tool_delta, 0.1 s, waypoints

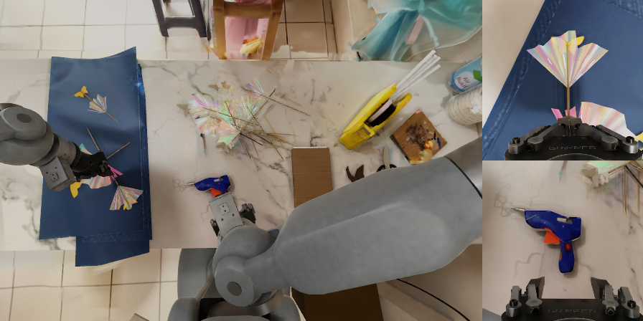R -6 620 -39, -8 98 19, 92 0 39, 60. L -361 698 64, 8 99 -13, -85 0 -53, 2. Camera 720, 3 99 15, 100 -3 0

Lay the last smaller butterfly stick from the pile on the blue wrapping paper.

R519500534500500500500 L500500500500500500515
